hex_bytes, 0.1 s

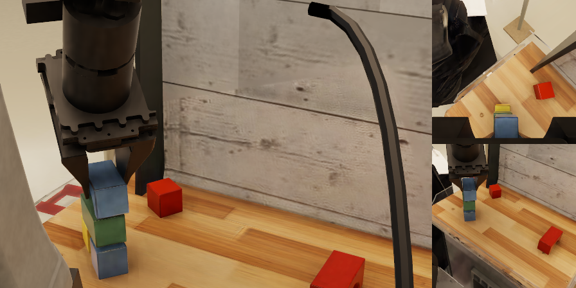R -104 310 574, -18 85 50, 93 -1 36, 28. Camera 390, 0 42 91, 100 0 0

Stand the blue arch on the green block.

800800800800800800FFF
